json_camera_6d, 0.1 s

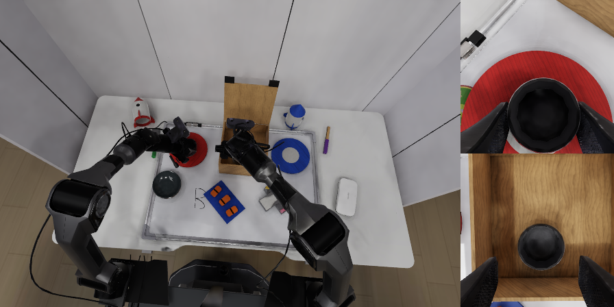R 29 -4 812, 1 7 100, 99 10 -2, 64. L -152 -26 908, 47 4 88, 55 77 -33, 52. Camera 876, 1 -40 -92
{"right": {"position": [0.029, -0.004, 0.812], "rotation": [0.099, -0.992, 0.071, 0.995, 0.098, -0.020], "gripper": 0.064}, "left": {"position": [-0.152, -0.026, 0.908], "rotation": [0.694, -0.637, -0.334, 0.549, 0.769, -0.327], "gripper": 0.052}}

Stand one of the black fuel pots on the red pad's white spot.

{"right": {"position": [0.031, -0.005, 0.813], "rotation": [0.110, -0.991, 0.071, 0.994, 0.108, -0.028], "gripper": 0.063}, "left": {"position": [-0.158, -0.028, 0.913], "rotation": [0.688, -0.646, -0.330, 0.562, 0.763, -0.321], "gripper": 0.041}}
